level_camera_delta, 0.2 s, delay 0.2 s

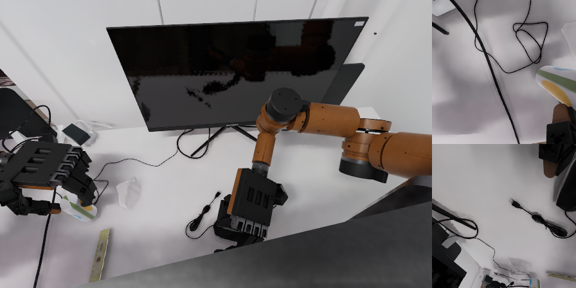R 55 644 178, -43 88 22, 68 16 71, 116, tips -93 -57 161, -153 -180 143, -129 -202 140, -37 -90 43, -19 -109 35. L -414 580 202, 0 94 -35, 81 21 55, 37, tips -93 73 150, -107 127 148, -75 137 147, -37 91 42, -19 109 35. Base. Head -12 55. Camera 705, 0 82 58, 100 0 0

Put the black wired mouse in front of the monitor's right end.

R499526499500500500499t500500500i500500500m500500500r500500500l500500499 L497514482502500502498t500500500i500500500m499501500r500500500l500500500 B500500500
